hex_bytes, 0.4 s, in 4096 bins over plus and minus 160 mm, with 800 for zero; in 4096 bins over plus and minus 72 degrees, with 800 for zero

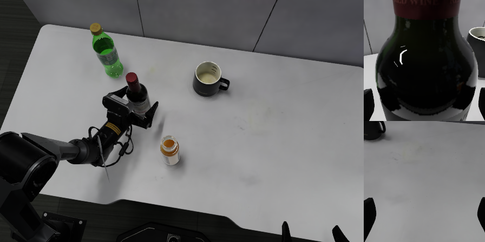R 277 638 -28, 8 51 86, 100 -2 -8, 99. L -126 762 340, 46 30 83, 87 -1 -48, 99. Camera 864, 0 94 33, 100 0 0

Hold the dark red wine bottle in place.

8008008008008008000007F57FB800800800800000
